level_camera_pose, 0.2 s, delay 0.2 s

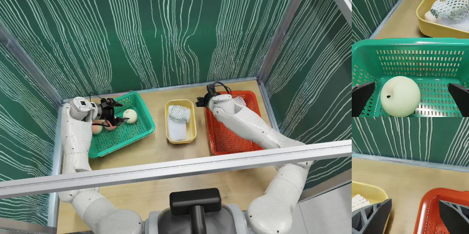R 121 1069 662, -22 71 66, 95 1 31, 50. L -281 1076 590, 58 73 36, 47 6 -88, 78. Camera 1231, -2 89 46, 100 2 0
R530767416478571566595501531050 L430769398558573536547506412078

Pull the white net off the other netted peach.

R553774416504582557599506485051 L430769398558573536547506412080
